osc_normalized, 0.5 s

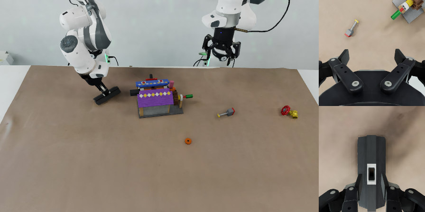R 376 -278 47, -17 19 -97, 76 65 -1, 34. L 388 248 263, 16 4 -99, -56 -82 -13, 88. Camera 1073 -34 853, -60 3 -80, 2 100 3

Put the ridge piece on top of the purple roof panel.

[0.003, -0.003, 0.000, 0.000, 0.000, 0.000, 0.22, 0.017, 0.390, -0.038, -0.060, 0.127, 0.328, -1.00]
